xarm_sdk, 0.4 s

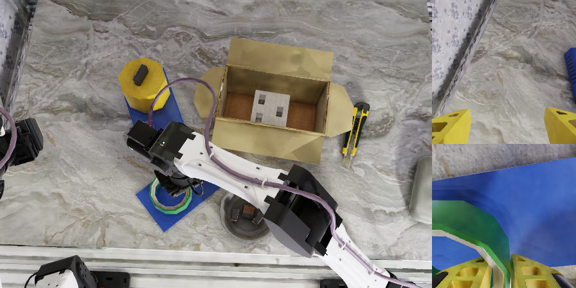R 230 94 44, 0 0 -100, 52 -85 0, 13. L 255 392 266, 65 23 -72, 33 -94 -1, 57. Camera -3 -5 935, 35 3 -94, 4 -100 -2
right.set_servo_cartesian([230.0, 93.5, 44.0, -179.7, 0.1, 31.3])
right.set_gripper_position(121)
left.set_servo_cartesian([255.3, 391.7, 265.9, -179.6, -43.8, 19.1])
left.set_gripper_position(518)

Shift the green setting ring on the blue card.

right.set_servo_cartesian([230.2, 93.4, 26.4, -179.7, 0.2, 31.8])
right.set_gripper_position(0)
left.set_servo_cartesian([255.1, 391.6, 265.7, -179.7, -43.6, 19.3])
left.set_gripper_position(530)
